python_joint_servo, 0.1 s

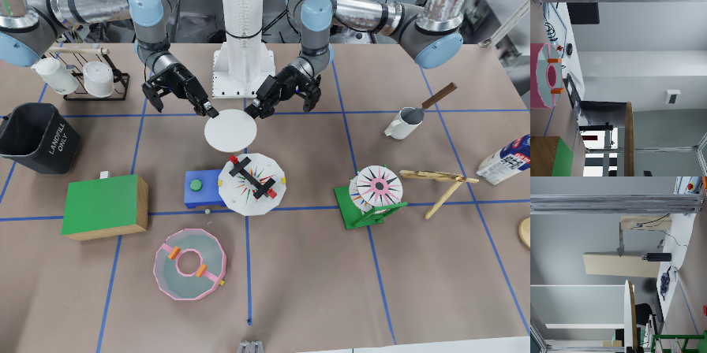R joints 11 -67 122 -199 -47 -80, 425 -86 283, 78 63 0, 0 0 -100, 4. L joints -14 -123 -115 19 55 79, 428 11 285, 69 -72 0, 0 0 100, 26. Camera 852 -1 823, -41 6 -91, 6 100 4
right.servo_j([0.200, -1.175, 2.136, -3.467, -0.820, -1.397])
right.gripper.move(0.004)
left.servo_j([-0.247, -2.139, -2.014, 0.336, 0.958, 1.382])
left.gripper.move(0.026)

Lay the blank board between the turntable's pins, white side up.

right.gripper.move(0.000)
left.servo_j([-0.253, -2.150, -2.003, 0.338, 0.965, 1.378])
